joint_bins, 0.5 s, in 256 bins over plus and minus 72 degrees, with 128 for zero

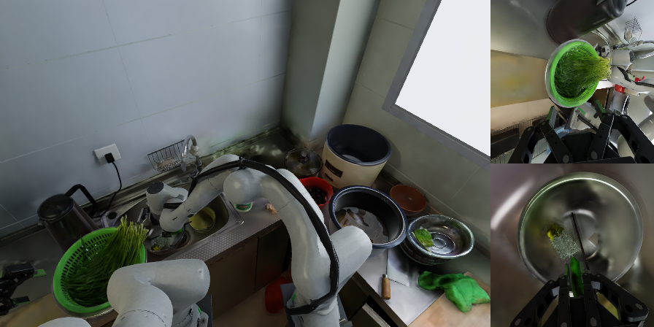R joints 28 68 30 -80 -42 138 -11, 432 318 -107, 0 2 -100, 100 -8 0, 25. L joints -1 -51 83 -128 18 97 22, 84 620 245, 40 -45 -80, 53 -59 61, 88. Camera -316 56 1079, 70 -10 -71, -14 -99 0

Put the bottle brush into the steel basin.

128 120 129 120 128 127 132 0 128 128 128 128 128 128 128 255
